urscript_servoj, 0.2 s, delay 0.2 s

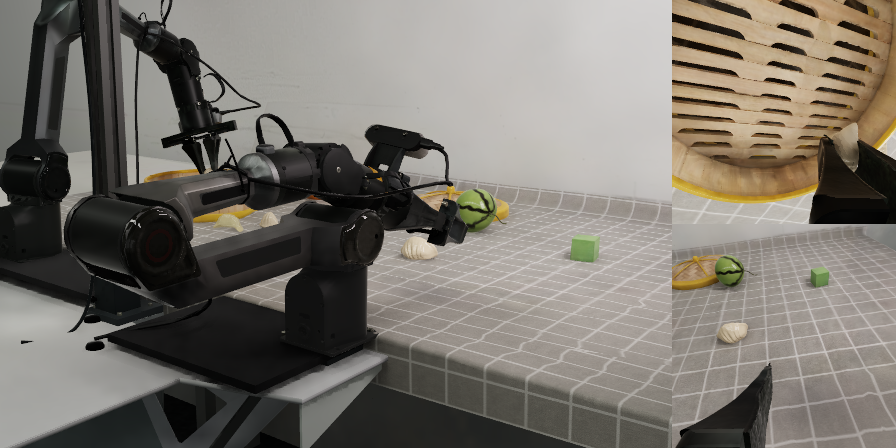R joints -1 1 2 -4 26 10, 169 -312 104, 90 -7 -43, -11 -99 -8, 100. L joints 10 105 -79 -18 67 -16, 367 296 87, 6 -27 -96, 53 -81 25, 15. Camera -721 -872 336, 76 61 -22, 62 -78 0
servoj([-0.0259, 0.0131, 0.0312, -0.0724, 0.4619, 0.1768]) # right
rq_move(0) # right
servoj([0.1681, 1.8339, -1.3717, -0.3139, 1.1640, -0.2850]) # left
rq_move(215) # left

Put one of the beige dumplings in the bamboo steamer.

servoj([0.1709, 1.9016, -1.3847, -0.3007, 1.1320, -0.2909]) # left
rq_move(228) # left
